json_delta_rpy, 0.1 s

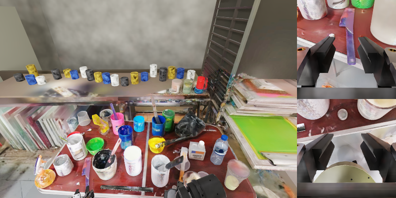R 412 -124 105, 40 -10 -91, -24 -97 0, 41. L 467 333 57, 81 29 -50, 33 -94 0, 35. Base. Head 0 32. Camera 110 -2 813, 85 0 -53, 0 -100 -1

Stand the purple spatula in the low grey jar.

{"right": {"grip": 0.54}, "left": {"grip": 0.47}, "base": {"forward": 4.5, "left": -2.2, "turn_left": 0.1}}
